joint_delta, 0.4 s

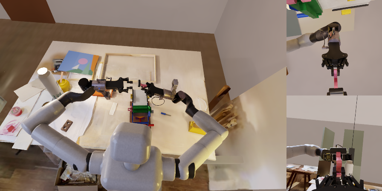R joints 79 47 -90 -86 105 -29 63, 423 -21 342, -11 88 46, 99 7 12, 10. L joints -120 62 118 -99 79 9 53, 415 56 370, 6 -100 4, 99 6 11, 30. Camera -195 -36 1152, 57 1 -82, 6 -100 3

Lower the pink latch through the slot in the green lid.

R498500501500500502500490 L499480496494494496475500
